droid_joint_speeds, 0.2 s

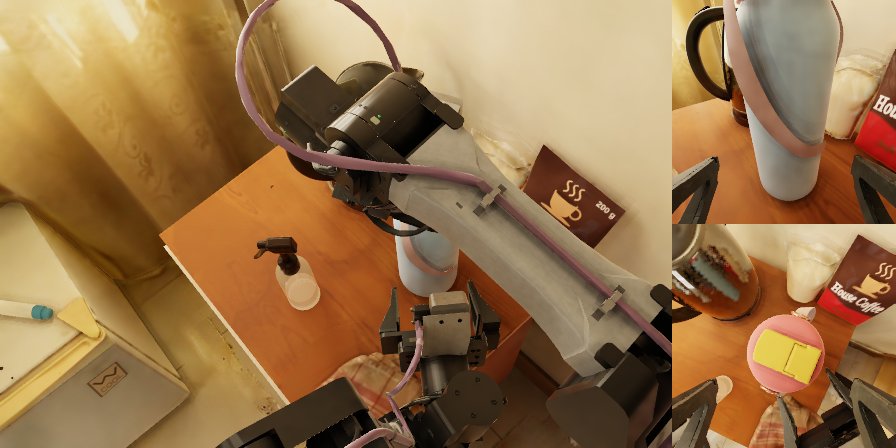R joints 37 113 123 -90 26 66, 357 -52 272, 39 -25 -89, -52 -85 0, 90. L joints -65 116 36 67 -61 -11, 296 -59 114, 99 -6 -11, -6 -100 -2, 90. Camera 5 -3 862, 48 6 -87, -11 -98 -13

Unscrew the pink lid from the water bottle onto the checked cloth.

[-0.04, -0.04, -0.15, 0.13, -0.01, -0.04, 0.00, 0.07, 0.10, 0.04, 0.19, 0.08, 0.18, 0.00]
